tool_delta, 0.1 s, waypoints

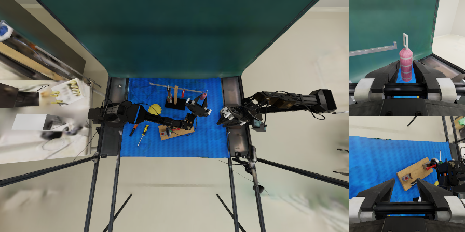R 261 533 59, -54 69 -48, -83 -51 20, 44. L 178 558 232, 49 0 87, 87 2 -49, 23. Camera 802, 0 98 20, 100 0 0

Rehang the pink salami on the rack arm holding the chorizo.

R500501499500500500501 L494494501500499501488
